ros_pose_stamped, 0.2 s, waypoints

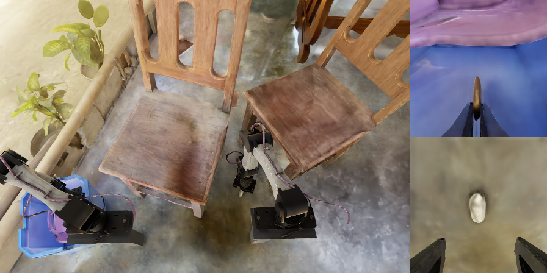R 231 -256 78, -8 -1 -100, -40 -92 4, 59. L 140 531 200, -2 -14 -99, 97 25 -6, 5. Camera -134 -44 1367, 47 -1 -88, -2 -100 0
right_pose: {position: {x: 0.2315, y: -0.2557, z: 0.0782}, orientation: {x: 0.978, y: -0.205, z: -0.037, w: 0.013}}
right_gripper: {position: 0.0590}
left_pose: {position: {x: 0.1404, y: 0.5310, z: 0.1998}, orientation: {x: 0.609, y: 0.790, z: -0.061, w: 0.033}}
left_gripper: {position: 0.0054}

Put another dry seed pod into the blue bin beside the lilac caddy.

right_gripper: {position: 0.0595}
left_pose: {position: {x: 0.1414, y: 0.5310, z: 0.1671}, orientation: {x: 0.617, y: 0.784, z: -0.058, w: 0.035}}
left_gripper: {position: 0.0007}
